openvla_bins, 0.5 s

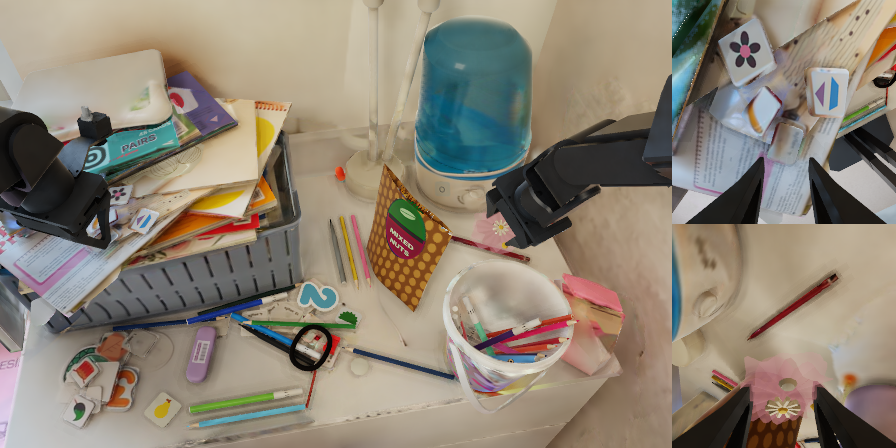R 244 5 831, -20 38 90, 48 84 -24, 44. L -286 14 660, 12 54 83, 93 22 -28, 34. Camera 765, 0 -63 -78

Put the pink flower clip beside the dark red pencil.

129 156 158 130 119 121 99 128 129 129 129 128 128 87
